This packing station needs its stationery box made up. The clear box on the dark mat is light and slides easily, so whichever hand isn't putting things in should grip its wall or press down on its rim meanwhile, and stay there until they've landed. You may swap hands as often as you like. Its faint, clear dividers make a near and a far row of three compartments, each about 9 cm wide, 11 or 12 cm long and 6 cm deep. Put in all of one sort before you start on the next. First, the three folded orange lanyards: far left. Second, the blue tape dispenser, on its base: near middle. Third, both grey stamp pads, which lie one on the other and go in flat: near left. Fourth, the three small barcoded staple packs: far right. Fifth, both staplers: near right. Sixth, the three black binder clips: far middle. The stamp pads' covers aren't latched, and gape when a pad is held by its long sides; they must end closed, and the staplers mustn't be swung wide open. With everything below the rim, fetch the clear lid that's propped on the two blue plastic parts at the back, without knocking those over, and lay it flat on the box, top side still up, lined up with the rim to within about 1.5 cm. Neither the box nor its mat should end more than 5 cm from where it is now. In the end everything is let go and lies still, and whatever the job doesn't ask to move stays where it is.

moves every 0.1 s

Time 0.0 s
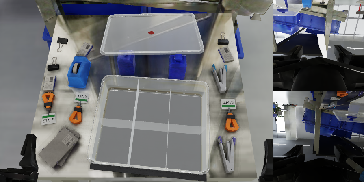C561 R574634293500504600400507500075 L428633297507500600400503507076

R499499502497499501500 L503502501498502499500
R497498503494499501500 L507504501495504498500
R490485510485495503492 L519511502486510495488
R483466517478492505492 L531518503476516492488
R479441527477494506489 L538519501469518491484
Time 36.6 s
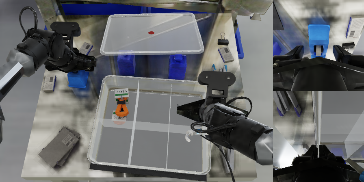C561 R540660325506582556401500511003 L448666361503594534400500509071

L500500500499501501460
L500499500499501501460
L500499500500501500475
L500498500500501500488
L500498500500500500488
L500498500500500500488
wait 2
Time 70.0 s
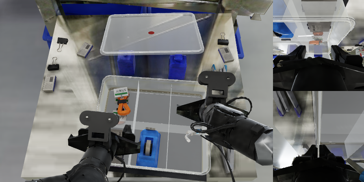C561 R540660325506583556401500511003 L479655310508566574401499511061

L500486499
L498493501
L496497503498500500500
L479501516494499500500
L464502528491499500500
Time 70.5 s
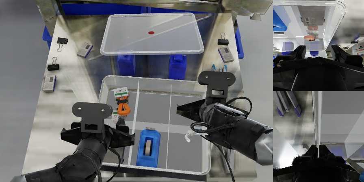C561 R540660325506583556401500511003 L473651314504568573400498507061

R500491500501500500526 L452503538488499499500
R500483500501500501526 L449503542487501498500
R500475501501500501517 L450501546488502497493
R499470502 L452498549489503495493
R498477502 L454498553490503494490
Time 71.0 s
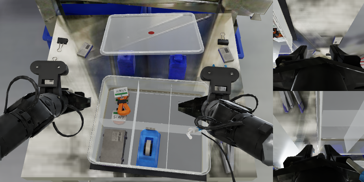C561 R541655324507583556401500512027 L448652329495581559400494500055

R498486502 L454498556491502494493
R497493490 L455507556494501494500
R496495479 L455515555495499495500
R494497454500500501500 L469517544499499495500
R495500436 L483512534502499495500
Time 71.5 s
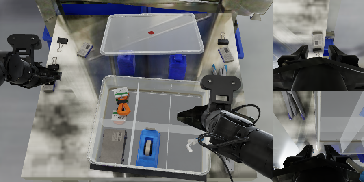C561 R538652314505583555401499511027 L425660348495592539400494501049

R496500433 L497502525506499495500
R499501438 L504495520508499495500
R501502461 L506491518509499495500
R503503480 L506490517510498495500
R504502495 L506489517510498495500
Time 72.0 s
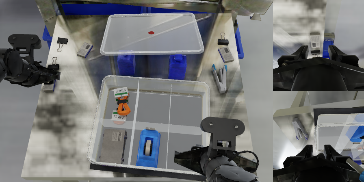C561 R535652294504583555401496512027 L424662349496593538400495502049

R504501500501500497500 L506490517510498495500
R505501503501500497500 L505490516509498496500
R505501503501500496500 L503491513507499497500
R504502503501500496500 L502493509505500498500
R504502503501500496500 L501495506504500499500
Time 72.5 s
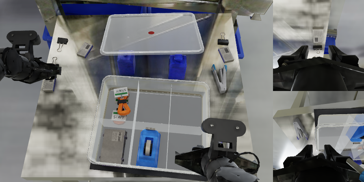C561 R536652294504583555401496512027 L425660352499590543400499500049

R503502502501499497500 L500497503
R502502502 L500498501
R502502501
R501502501
hold
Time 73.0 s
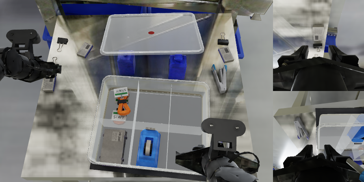C561 R536652294505583556401498511027 L426660353500589545400500500049

hold
hold
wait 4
R500501501 L500506500
R500503501 L500511500
R500511501 L500523501
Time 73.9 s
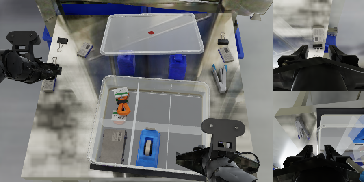C561 R537653294506583556401500511027 L426661353500589546400500500049

R499517501 L500534501
R498520501 L500536501
R498519501 L500533501
R498512501 L500522501
R498506500 L500514501
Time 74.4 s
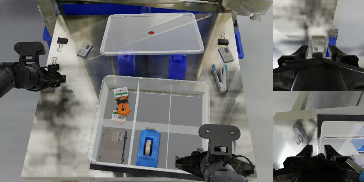C561 R537660294506583556400500510027 L426671353500589546400500500049

R499502500 L500509500
L500507500
L500507499
L500507499
L500507499
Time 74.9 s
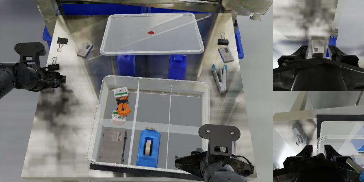C561 R537660294506583556401500510027 L426671353500589546400500500049

L500506499
R500500500500501500484 L500503500
R500500500500501500484
R500500500500500500480 L500500500500500500469
R500499500500500500487 L500499500500500500469
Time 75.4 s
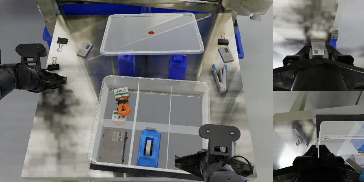C561 R537660294505583556401499511002 L426673353500589545400500500032

L500499500500500500483
L500500500500500500489
L500500500500500500489
L500500500500500500489
L500491500
L500482500
L503460499500501500490
L506439499501503500490
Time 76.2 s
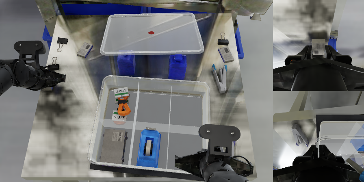C561 R537660294505583556401499511003 L426667353500590544400500500029

L528435494501513501490
L549442488501522501490
L571464482501531501490
L581481480501536501490
L584491480502538501490
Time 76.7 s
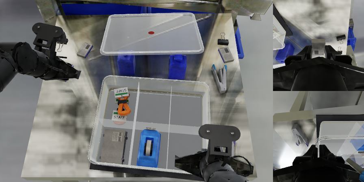C561 R537660294505583556401499511003 L447651348514589543406498535029

L585495479502538501490
L585495478502538500490
L585495479502538500490
L585496479501538500490
L585497478501538500490
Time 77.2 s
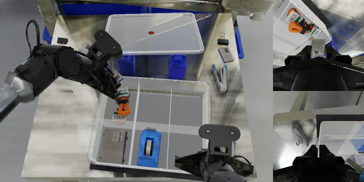C561 R537660294506583556401499511003 L477650340533588535434495575029

L585497477501538499490
L585497476500538498490
L585496475500538498490
L585494474500538498490
L578493474500535498490
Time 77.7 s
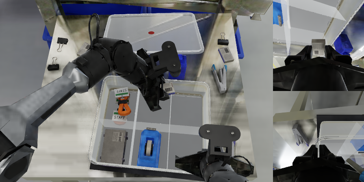C561 R537660294506583556401500511002 L514652332547587513486493599029

L570492474499532498490
L546490478498522498490
L527489482498513498490
L512487485498506497490
L507485488498503497490
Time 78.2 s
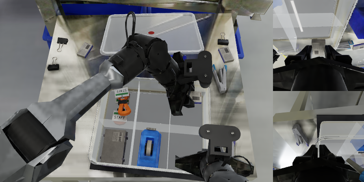C561 R537660294506583556401500511002 L529654328548587502509492599029

L505485489498502497490
L504485490498502497490
L504485489498502497490
L504485489498502497490
L504486491498501497490
L503488493
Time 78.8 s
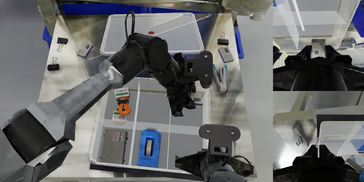C561 R537660294506583556401500511002 L529652326550587500510495599029

L502490496
L501494498
L500498499
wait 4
L502506500499500501490
L503512499499500502490
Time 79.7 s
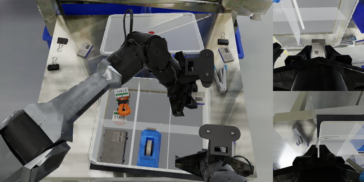C561 R537660294506583556401500511002 L530650326551586500510494599029

L503526499497501504490
L502541500495500506490
L501552502495500506490
L500554503497500505490
L500545504498499503490
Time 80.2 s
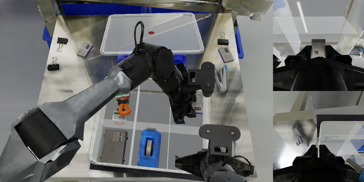C561 R537660294506583556401500511002 L530663325546589495511499599029

L500536503
L500523502
L500515501
L499511501
L499510501
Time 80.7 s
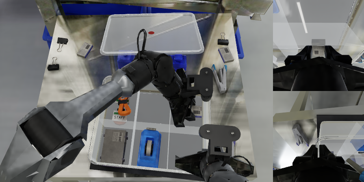C561 R537660294506583556401500511002 L531668325546589495510500599029

L498510500
L498510500
L499509500
L499505500
L499502500
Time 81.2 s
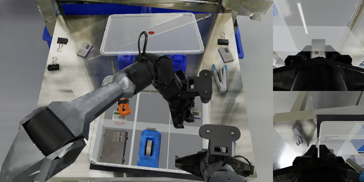C561 R537660294506583556401500511002 L530671325545589495510500599029

hold
hold
hold
L500491500501501500514
L500482500501501500506
L499459500502500498500
